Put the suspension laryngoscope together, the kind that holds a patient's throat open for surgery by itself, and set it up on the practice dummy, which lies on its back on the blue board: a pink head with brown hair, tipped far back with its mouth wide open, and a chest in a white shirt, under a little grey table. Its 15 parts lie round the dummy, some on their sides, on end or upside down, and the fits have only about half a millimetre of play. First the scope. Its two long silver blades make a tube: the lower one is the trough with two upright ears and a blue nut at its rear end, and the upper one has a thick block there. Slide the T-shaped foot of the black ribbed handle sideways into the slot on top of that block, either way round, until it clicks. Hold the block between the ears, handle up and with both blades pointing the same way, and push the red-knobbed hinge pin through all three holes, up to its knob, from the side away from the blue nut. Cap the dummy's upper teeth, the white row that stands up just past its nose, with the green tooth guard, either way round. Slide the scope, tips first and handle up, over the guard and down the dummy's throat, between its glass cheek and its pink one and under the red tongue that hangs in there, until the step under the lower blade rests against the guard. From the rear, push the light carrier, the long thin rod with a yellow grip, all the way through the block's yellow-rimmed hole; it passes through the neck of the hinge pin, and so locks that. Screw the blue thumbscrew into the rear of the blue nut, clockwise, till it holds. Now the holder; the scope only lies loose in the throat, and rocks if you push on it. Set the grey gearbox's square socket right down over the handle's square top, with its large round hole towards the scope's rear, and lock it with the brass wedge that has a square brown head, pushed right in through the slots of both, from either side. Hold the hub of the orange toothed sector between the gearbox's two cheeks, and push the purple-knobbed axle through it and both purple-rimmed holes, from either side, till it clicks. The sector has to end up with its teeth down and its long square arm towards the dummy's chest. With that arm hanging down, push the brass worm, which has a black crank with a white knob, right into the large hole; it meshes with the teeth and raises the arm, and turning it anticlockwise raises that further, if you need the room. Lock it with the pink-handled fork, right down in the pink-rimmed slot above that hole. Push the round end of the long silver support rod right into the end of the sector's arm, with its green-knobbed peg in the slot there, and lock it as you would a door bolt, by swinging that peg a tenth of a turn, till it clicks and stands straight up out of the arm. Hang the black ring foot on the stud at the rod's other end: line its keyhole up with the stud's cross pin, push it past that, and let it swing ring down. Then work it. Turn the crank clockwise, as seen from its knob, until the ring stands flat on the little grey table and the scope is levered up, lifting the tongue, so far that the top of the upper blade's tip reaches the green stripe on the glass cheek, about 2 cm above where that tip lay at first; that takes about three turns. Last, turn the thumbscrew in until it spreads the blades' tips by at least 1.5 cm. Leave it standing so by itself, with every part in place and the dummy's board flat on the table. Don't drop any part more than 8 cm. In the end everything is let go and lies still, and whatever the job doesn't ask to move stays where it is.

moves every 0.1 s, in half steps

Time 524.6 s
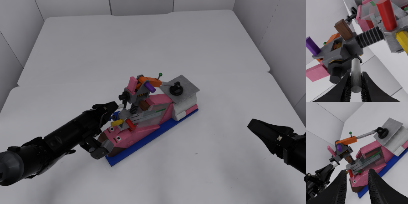C551 R551592312446528579565574518025 L472617345559523578445582517011

L487496515
L487494517
L489492517
L489490517
L489488517502498500500
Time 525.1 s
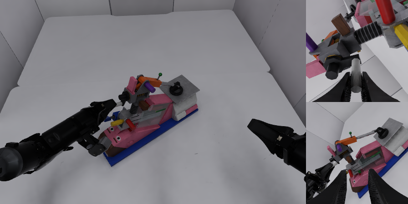C551 R551592312446528579565574518025 L470617347559523577445582517011

L489486517
L489482517
L488478519502498498500
L491478517
L493476517
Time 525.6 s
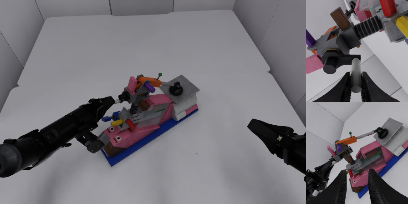C551 R551592312446528579565574518025 L469616349559524577446582516011

L493472515
L495472516506500498500
L497468514506500498500
L497464514506500498500
L499464514506500496500
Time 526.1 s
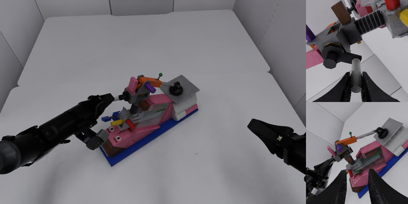C551 R551592312446528579565574518025 L469615350559524577446583516011

L501462510506500496500
L501458508506500496500
L503458508508500499500
L506456504508500499500
L508454503508500499500
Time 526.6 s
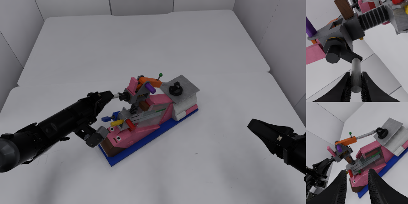C551 R551592312446528579565574518025 L469613351558524578446583515011

L508454503508500497500
L510452501508502497500
L512450497510502497500
L512448497512502497500
L514446495512502497500
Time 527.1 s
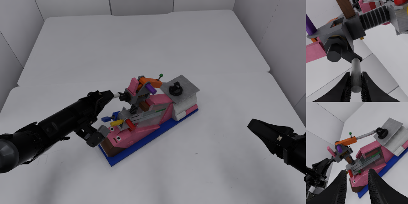C551 R551592312446528579565574518025 L469613351557526578446583512011

L519442491514504495500
L519440491514504495500
L523438488515504493500
L525436484515506493500
L527436482517506493500
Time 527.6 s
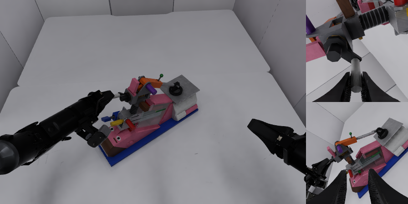C551 R551592312446528579565574518025 L469613350555527579445583510011

L530436478517508491500
L500500500500500500500
L500500500
L504490498
L504490498
L504490498
L504484500510506501500
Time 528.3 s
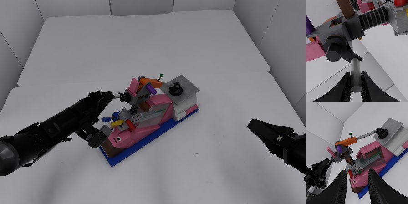C551 R551592312446528579565574518025 L469613350554528579445583509011

L504478502518512501500
L506476502520514502500
L508472501516510499500
L510468501510506499500
L508468503508504497500
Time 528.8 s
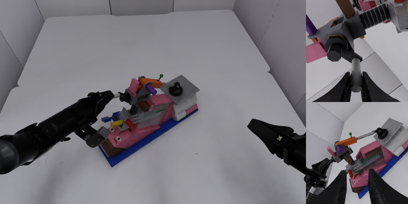C551 R551592312446528579565574518025 L469612350557524578445582515011

L510464503508504497500
L510458503508504497500
L510456503508502497500
L512452499508502497500
L516450497510504497500
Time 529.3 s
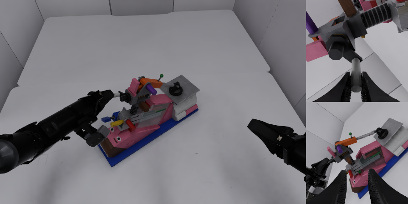C551 R551592312446528579565574518025 L469612351557525578445582514011

L516450497510504495500
L519446493512504495500
L523442492514504495500
L523440490514506495500
L525438488514506495500
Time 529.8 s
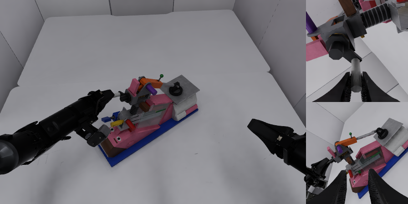C551 R551592312446528579565574518025 L469612350555526579444582512011

L529434484517508493500
L529434484517508493500
L532432480517508491500
L536432477517510491500
L536434477519510491500
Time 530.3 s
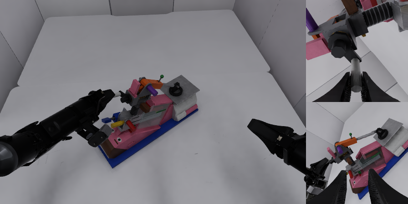C551 R551592312446528579565574518025 L470611350554527580444582511011

L536436473519510491500
L538438471519512491500
L536446471517512491500
L535454469515512493500
L535464467513510493500
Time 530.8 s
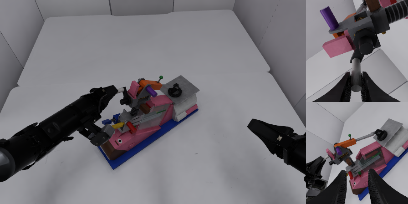C551 R551592312446528579565574518025 L474604347557519580447583518011

L526480472508508497500
L513490485
L509492491
L506492494
L506492494
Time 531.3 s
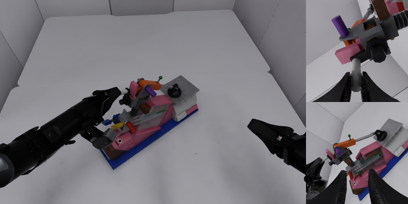C551 R551592312446528579565574518025 L476603345559517579448583521011

L506492494
L504492494
L504494496
L502494498
L502494500
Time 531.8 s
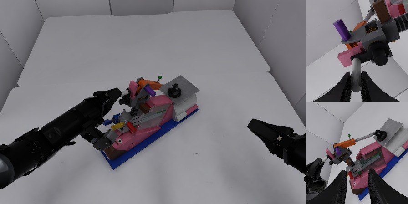C551 R551592312446528579565574518025 L476603344560517578448583521011

L500494500
L500494500
L500494502500500498532
L500494502500500498532
L500498502500500498519
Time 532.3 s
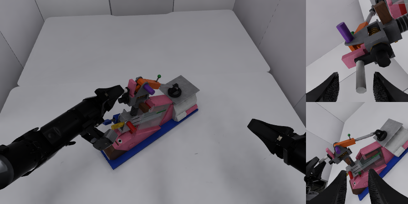C551 R551592312446528579565574518025 L476602344560517579448583521039

hold
hold
hold
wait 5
L482492479
L465482455502500498500
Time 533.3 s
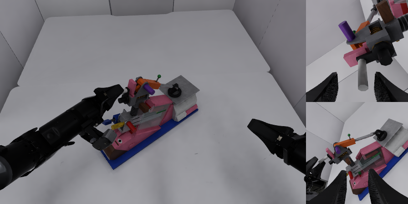C551 R551592312446528579565574518025 L475601342560515579450584522042

L467486455
L462486453497496490500
L450484452490488479500
L457488461489488481500
L463494463486490477488
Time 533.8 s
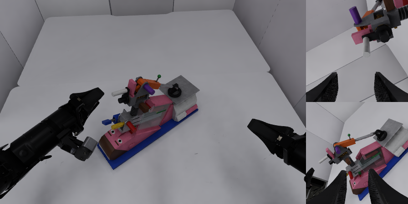C551 R551592312446528579565574518025 L466595335556511582458589517039

L465502461480490472488
L469510461474490468494
L475516464471492466500
L484522471469494465500
L488526475468494467500
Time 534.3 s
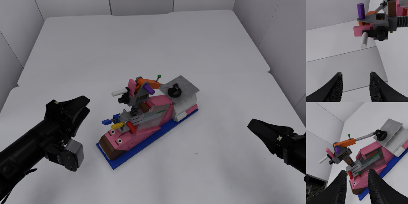C551 R551592312446528579565574518025 L460596329553512584480598498031

L494528479468496467500
L495528482468496467500
L499528486466498467500
L503528488466498467500
L505528492464498469500
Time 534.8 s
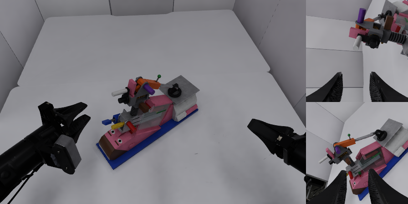C551 R551592312446528579565574518025 L459599327554517582504597477031

L506530496464498469500
L508530501462498469500
L508528505464498469500
L509524509464500469500
L511522511464500469500
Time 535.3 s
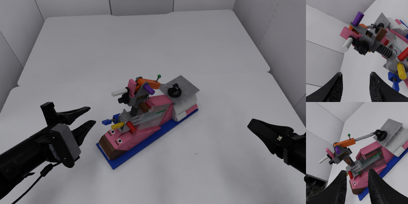C551 R551592312446528579565574518025 L461604327558524578526585454031

L513520513464500471500
L515520515464500471500
L517520517464500471500
L521518518464502471500
L525516520464504469500
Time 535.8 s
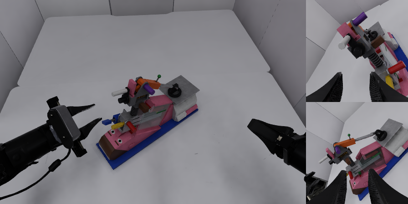C551 R551592312446528579565574518025 L464606332563529572544564436031

L526514522464504469500
L526512524466504471500
L524510522470504476500
L521508516475504480500
L517508513481504484500
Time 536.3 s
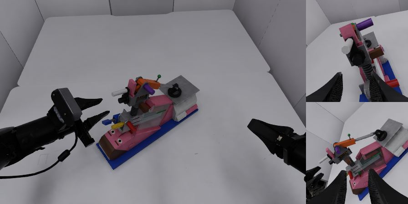C551 R551592312446528579565574518025 L468608337569530565553540425031

L517506511485506489500
L515504511487506489500
L515504509489504489500
L515504509489504491500
L513504507490504493500
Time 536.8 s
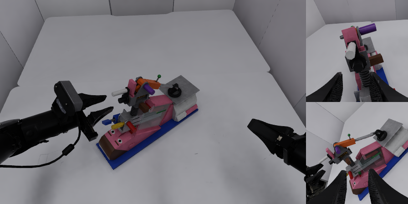C551 R551592312446528579565574518025 L470607340573529562555528421031

L510502505492504495500
L506504500
L504506496
L504506496
L502506496
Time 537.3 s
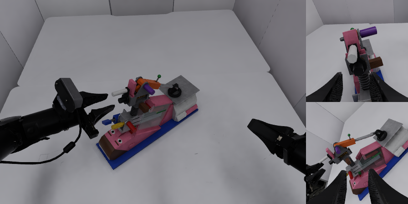C551 R551592312446528579565574518025 L470607340575529560555525420031

L502506498
L502506498
L502504498
hold
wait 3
L504504504
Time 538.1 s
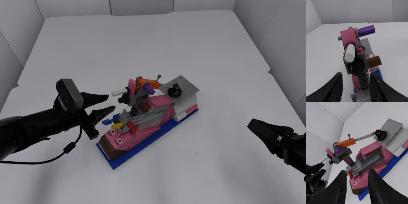C551 R551592312446528579565574518025 L471608340575530559554525419031

L508508507
L507508509502498500500
L505506512
L505506514502494500500
L503506512
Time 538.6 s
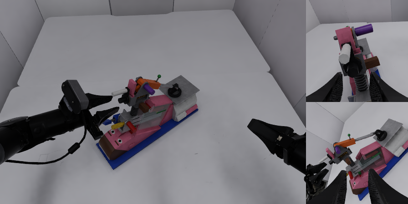C551 R551592312446528579565574518025 L473610341575530559553525419031

L505506514
L507506515
L505504514
L505502516
L507500517
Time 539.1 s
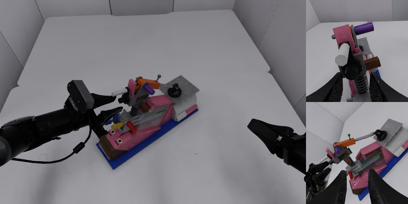C551 R551592312446528579565574518025 L475611342575530559553525419031

L505500514
L505500516
L507502517
L507500517
L507500517
